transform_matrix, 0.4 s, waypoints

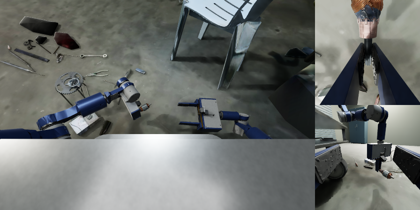R 400 -109 268, 0 99 12, 100 0 1, 86. L 476 144 95, 0 1 -100, -87 -50 0, 10. Base. Camera 115 0 901, 46 0 -89, 0 -100 0
right matrix: -0.006 1.000 0.000 0.400 -0.116 -0.001 0.993 -0.109 0.993 0.006 0.116 0.268; gripper: 0.086
left matrix: 0.498 -0.867 0.000 0.476 -0.867 -0.498 0.008 0.144 -0.006 -0.004 -1.000 0.095; gripper: 0.010
base: 0.000 0.000 0.000

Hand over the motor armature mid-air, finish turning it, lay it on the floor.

right matrix: -0.005 1.000 -0.001 0.400 -0.117 0.000 0.993 -0.109 0.993 0.005 0.117 0.268
left matrix: 0.495 -0.861 0.115 0.490 -0.869 -0.490 0.068 0.152 -0.002 -0.134 -0.991 0.079; gripper: 0.000
